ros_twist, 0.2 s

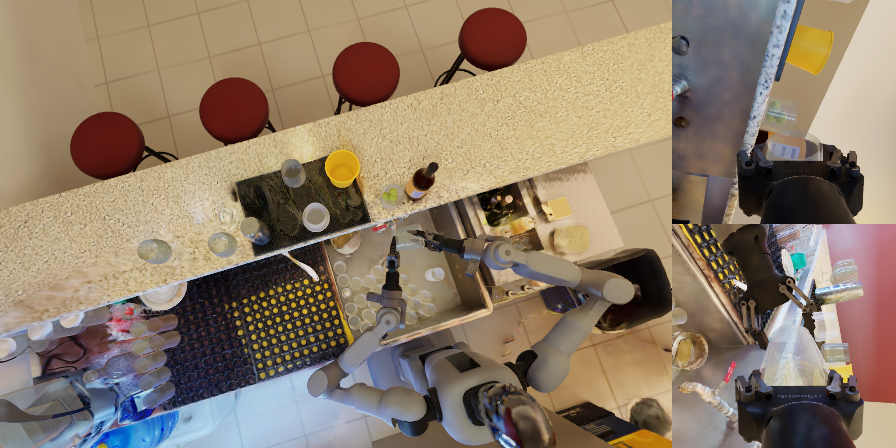R 544 29 682, 52 76 -39, 34 24 91, 75. L 558 81 668, 92 -34 19, -8 31 95, 74. Camera 449 338 1949, 17 -5 -98, -29 -96 0

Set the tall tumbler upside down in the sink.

right_twist: {linear: {x: 0.001, y: -0.016, z: -0.008}, angular: {x: -0.27, y: 0.01, z: 0.01}}
right_gripper: {position: 0.034}
left_twist: {linear: {x: 0.000, y: -0.022, z: -0.021}, angular: {x: -0.26, y: -0.01, z: 0.02}}
left_gripper: {position: 0.032}
